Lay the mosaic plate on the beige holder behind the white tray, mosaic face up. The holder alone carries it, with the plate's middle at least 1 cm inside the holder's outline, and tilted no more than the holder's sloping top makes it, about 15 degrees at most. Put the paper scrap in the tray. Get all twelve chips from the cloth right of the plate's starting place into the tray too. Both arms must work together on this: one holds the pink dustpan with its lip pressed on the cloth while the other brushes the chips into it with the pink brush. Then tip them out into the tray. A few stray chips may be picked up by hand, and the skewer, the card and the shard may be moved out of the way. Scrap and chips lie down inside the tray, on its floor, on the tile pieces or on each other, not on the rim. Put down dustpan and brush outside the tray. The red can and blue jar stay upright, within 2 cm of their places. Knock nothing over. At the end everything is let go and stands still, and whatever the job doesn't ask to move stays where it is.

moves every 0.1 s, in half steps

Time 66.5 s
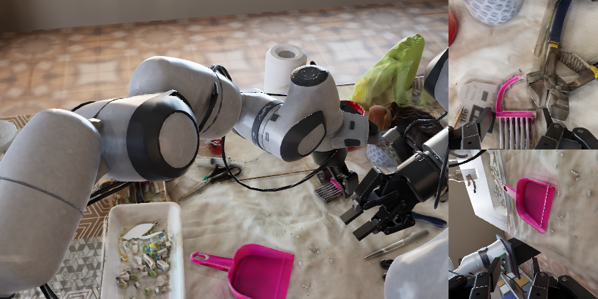C539 R553683421421552469557582492042e586556368 L564721489530594517550499413066e466617400

L499498496
L499498496
L499498496
L499498496
L499498496
L498498498
L497498497
L497500497
L497500497
L497500497500500502460
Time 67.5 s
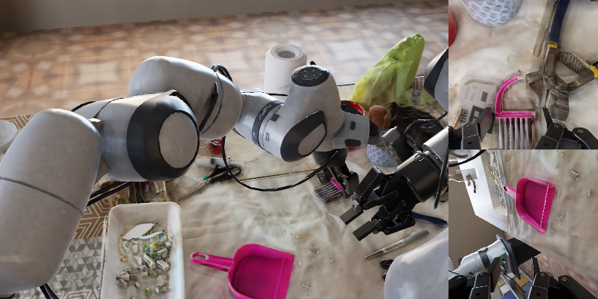C539 R553683421421552469557582492042e586556368 L564721488530594517550500413065e466617400

L497500497500500502460
L497500497500500502460
L497500497500500502460
L494500499500500502460
L494500499500500502460
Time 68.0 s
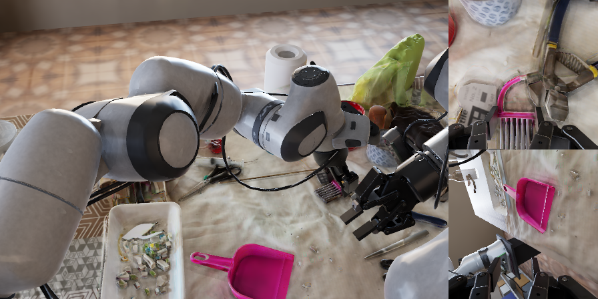C539 R553683421421552469557582492042e586556368 L565721488530594517549500413050e466616400

L495500497500500502460
L495500497
L497500497
L497500497
L497500497
L495470497
L493440496
L494438499
L490424492499502496490
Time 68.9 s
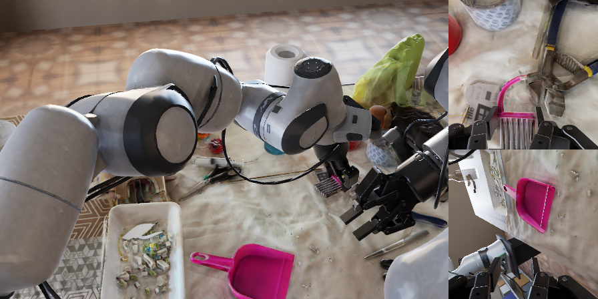C539 R553683421421552469557582492042e586556368 L564717488529594517549501413050e466614399

L485418484500506492490
L475428466500514482490
L463436451502524474490
R504498528 L454446439504534464490
R507494553 L446454429505538458490
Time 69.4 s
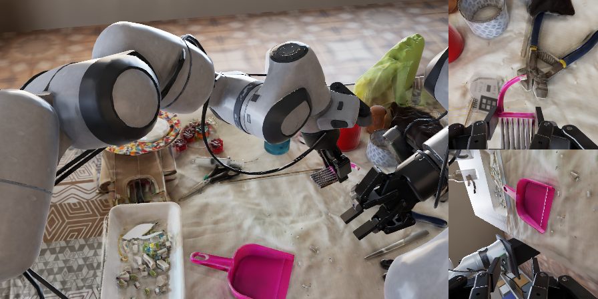C539 R554682423421553469557582492042e586556369 L559705482540591513538497408050e452602399

R511492574 L442456426508540455490
R508490586 L445456425510540453490
R503488589497500505500 L448452427510538453490
R499488592496500507500 L453448433511538451490
R495490591496500507500 L459446442511536449490
